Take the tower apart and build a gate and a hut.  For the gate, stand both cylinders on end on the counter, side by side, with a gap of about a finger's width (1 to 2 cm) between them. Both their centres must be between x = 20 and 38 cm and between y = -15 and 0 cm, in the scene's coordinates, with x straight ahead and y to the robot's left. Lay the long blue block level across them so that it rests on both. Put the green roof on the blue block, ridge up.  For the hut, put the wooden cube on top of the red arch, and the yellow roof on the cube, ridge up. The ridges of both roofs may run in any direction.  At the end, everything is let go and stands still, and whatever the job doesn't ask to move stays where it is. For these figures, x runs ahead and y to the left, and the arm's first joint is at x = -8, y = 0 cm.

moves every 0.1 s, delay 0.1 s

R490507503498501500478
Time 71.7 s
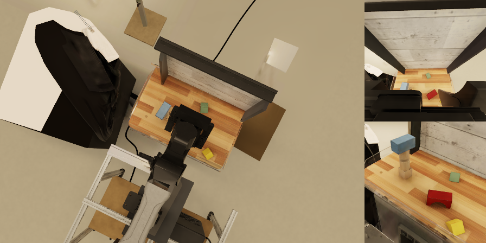C584 R505757273532566568590502457074

R480514506496501500478
R464527511491504503490
R456540512487507506510
R452552511483511509500
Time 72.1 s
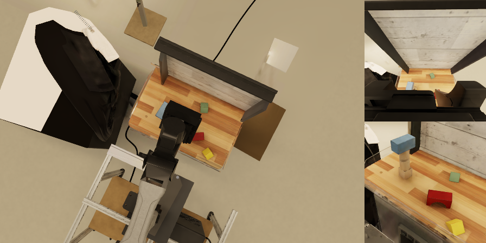C584 R496758277530566569591501459054

R453558507480514510500
R464548501483514507500
R475534498487512505500
R489518497493510502500
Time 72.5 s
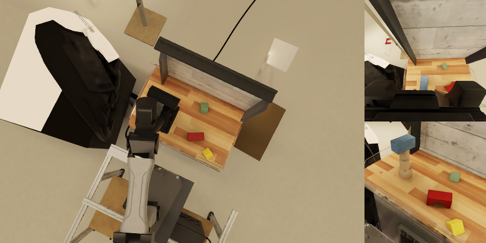C584 R480773281526579555589502455052

R495510497496508501500
R499508497496506500500
R500508496496504500500
R500508496495502499500
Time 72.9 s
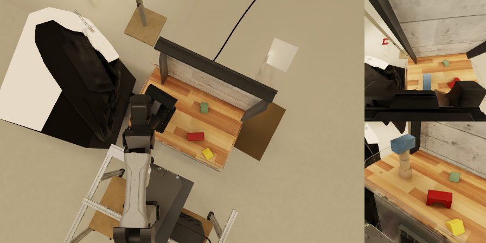C584 R477775282529580553586503449052

R500508495495502499500
R500508495495501499500
R500508495495501500500
R500507496496501500500
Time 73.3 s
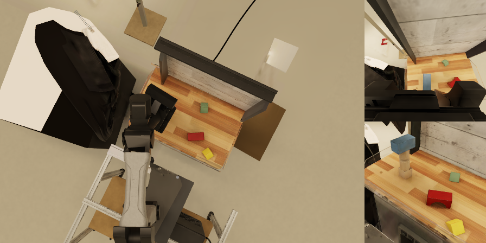C584 R477775282529581551585502448052

R500505497
R500502498
hold
hold
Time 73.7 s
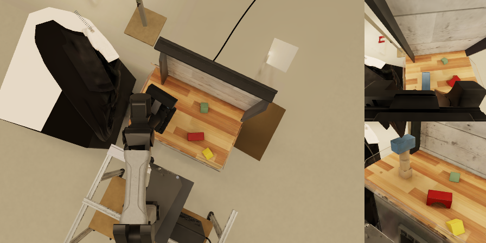C584 R478777281530582549585500447052

hold
R508506509
R517512518500501499500
R516521520
R513526519
R506521513503499500500
R503519507503498500500
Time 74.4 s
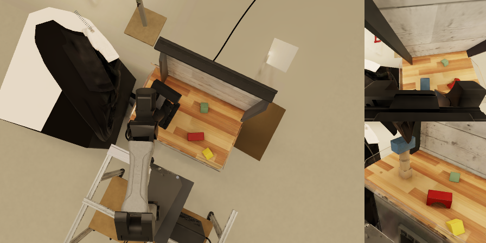C584 R481782284531583546584499445052

R503514504
R503510504
R503506503
R503506502
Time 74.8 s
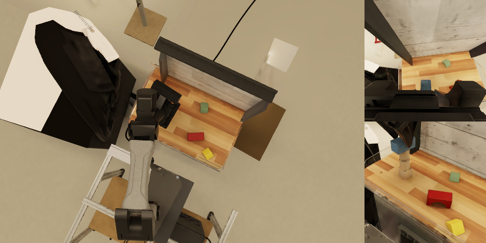C584 R481786286531582548584499446052

R503506500
R502507500
R501506499
R500504500
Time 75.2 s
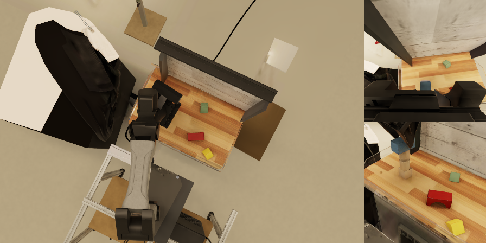C584 R481786286531582549584500446052

hold
hold
hold
hold
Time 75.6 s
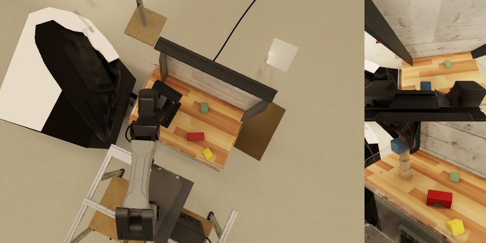C584 R481787286530582549585500447052

hold
R500500499499501500460
R500500499499500500460
R500500499499500500461
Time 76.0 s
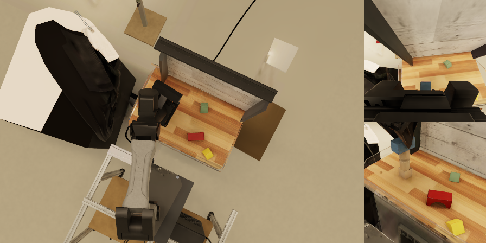C584 R481787286530582549585500447039

R500499499500501500475
R500499499500501500475
R501499499500500500475
R501487499
R501474499
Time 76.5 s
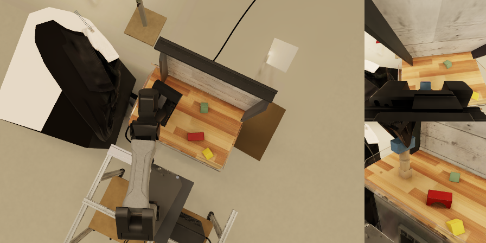C584 R481787286530582549585500447026

R519469499500493500490
R538466502501487500490
R554493500501479499490
R558517500501472498490
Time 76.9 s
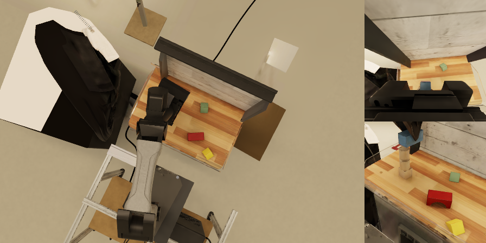C584 R490781286528582549587500450026

R541542503501468499490
R525558508501468499490
R508552513503474499490
R500538517507480498490
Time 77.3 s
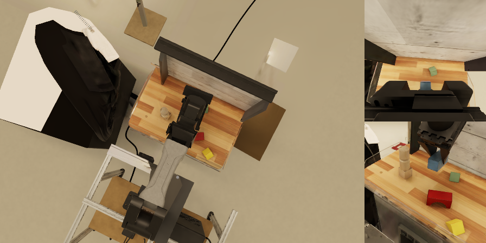C584 R506793282518585549594500465026

R500520520510488497490
R503513520510493496490
R503510518508495497490
R502510514506497497490
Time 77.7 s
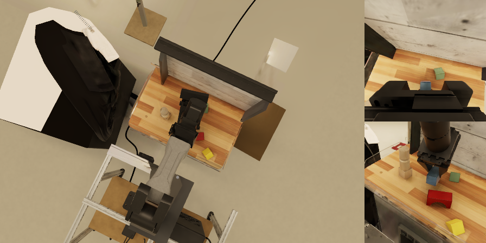C584 R505806283510585552598501480026

R501507511505497498490
R500504509505498498490
R501501508504498499490
R500499508504498499490
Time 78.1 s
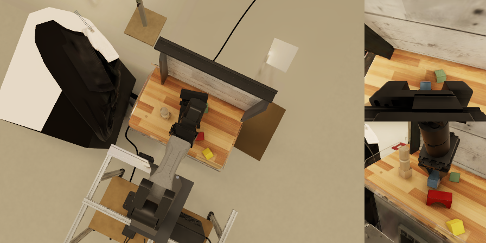C584 R505809285510584554598501481026

R500498507503498499490
R499498506503499499490
R499498506503499499490
R499498505503499499490
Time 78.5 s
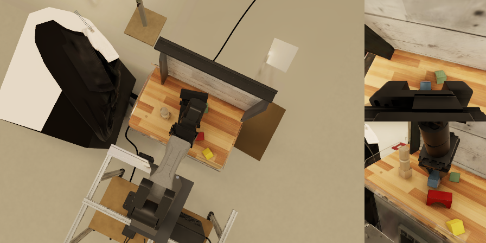C584 R505809285510583555598500481026

R500498504
R500499502
R500499502
hold
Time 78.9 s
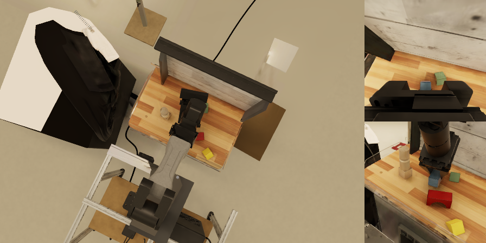C584 R506809286511582556598500481026

hold
hold
hold
R498499500500499500527
R497498500500499500527
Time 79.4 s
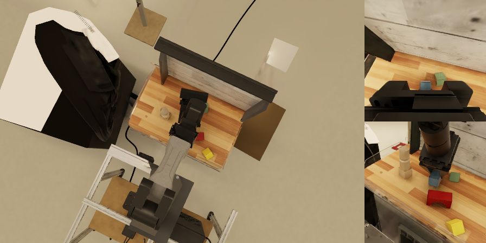C584 R506809286511582557598500481026

R497487500500499500526
R497475500499499500507
R497452499500501500500
R498430502
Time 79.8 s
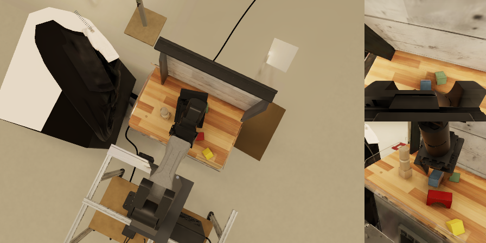C584 R505809286510582556598501482052

R492414501506511498500
R483413495507519498500
R460440484506527499500
R445465477504533501500
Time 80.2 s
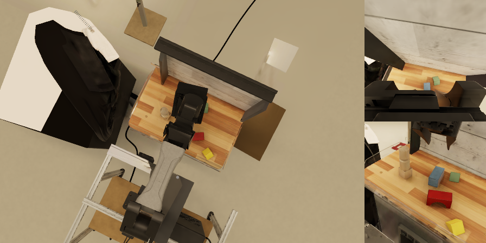C584 R502783289517576563597499475052

R441497474503535501500
R446520472502536500500
R467527475501533499500
R483521481502528498500
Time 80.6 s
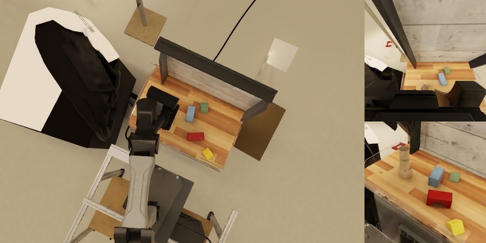C584 R479780284530574561589500455052

R498507490505522498500
R505502494504517498500
R506500495503511498500
R503499497502507498500
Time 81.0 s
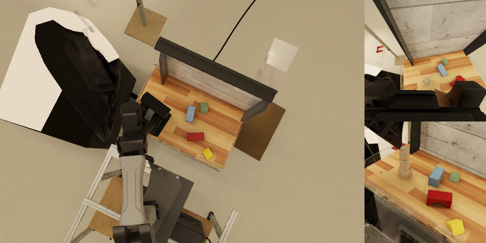C584 R476784281542572556580500440052

R502499496501505498500
R502499497500504499500
R502499497500503499500
R502499497
